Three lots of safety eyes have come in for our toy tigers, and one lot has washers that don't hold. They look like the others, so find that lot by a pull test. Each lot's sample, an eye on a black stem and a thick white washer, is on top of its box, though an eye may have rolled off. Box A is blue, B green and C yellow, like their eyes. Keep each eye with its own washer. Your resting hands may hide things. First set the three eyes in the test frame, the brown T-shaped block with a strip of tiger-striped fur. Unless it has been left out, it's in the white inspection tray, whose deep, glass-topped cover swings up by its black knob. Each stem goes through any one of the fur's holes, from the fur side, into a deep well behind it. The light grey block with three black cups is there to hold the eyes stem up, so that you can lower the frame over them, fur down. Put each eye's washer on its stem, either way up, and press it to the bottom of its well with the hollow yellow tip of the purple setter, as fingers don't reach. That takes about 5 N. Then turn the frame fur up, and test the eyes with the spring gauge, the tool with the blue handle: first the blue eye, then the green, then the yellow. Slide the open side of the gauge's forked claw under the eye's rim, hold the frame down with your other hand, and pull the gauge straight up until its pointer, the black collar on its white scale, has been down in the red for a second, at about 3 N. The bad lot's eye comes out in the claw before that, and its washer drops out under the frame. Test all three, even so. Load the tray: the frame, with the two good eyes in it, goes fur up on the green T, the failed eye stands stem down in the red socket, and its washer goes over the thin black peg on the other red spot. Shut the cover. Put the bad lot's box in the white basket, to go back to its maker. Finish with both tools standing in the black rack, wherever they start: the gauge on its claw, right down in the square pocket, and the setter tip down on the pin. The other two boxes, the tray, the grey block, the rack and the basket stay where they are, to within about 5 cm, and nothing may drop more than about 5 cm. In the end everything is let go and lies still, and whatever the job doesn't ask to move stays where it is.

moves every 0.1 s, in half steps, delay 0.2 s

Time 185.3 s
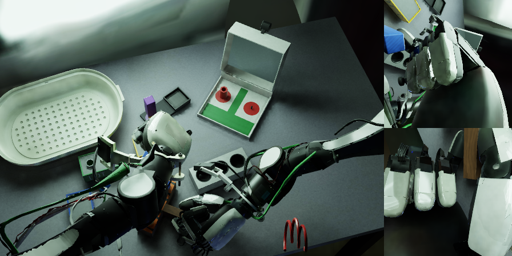C560 R491746336448582522539500592016 L478716354499600499538501592021

R504508499 L515498495
R504508499 L515498495
R504508499 L517498495
R504508499 L514500496
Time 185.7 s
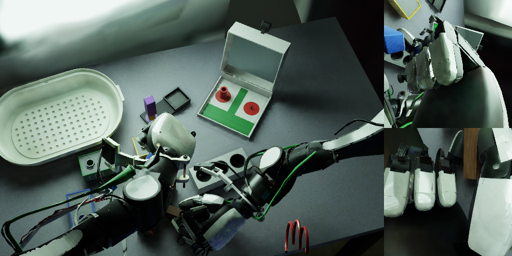C560 R491746336448582522539500592016 L480716353499600499538501592021

R504508499 L516500497
R504508499 L517498495
R504508499 L515498495
R504508499 L510500497
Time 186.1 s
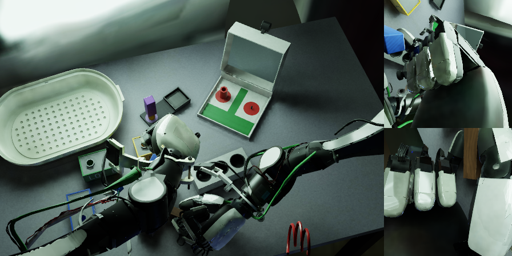C560 R491746336448582522539500592016 L482716353499600499538501592021

R504508499 L504500499
R504508499
R504508499
R504508499
